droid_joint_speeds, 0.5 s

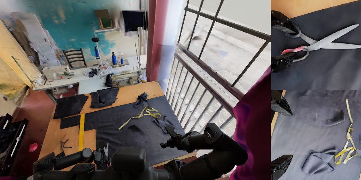R joints 5 -148 28 -150 -112 -3 -5, 303 -281 209, 36 21 -91, 50 -87 0, 105. L joints -38 83 -81 -133 127 23 60, 187 271 15, 0 0 -100, 6 -100 0, 60. Camera -73 -50 1246, 69 2 -72, -1 -100 -3

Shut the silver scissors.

[0.00, 0.00, 0.00, 0.00, 0.00, 0.00, 0.00, 0.00, 0.03, 0.04, -0.02, -0.07, -0.05, -0.06, -0.01, 0.87]
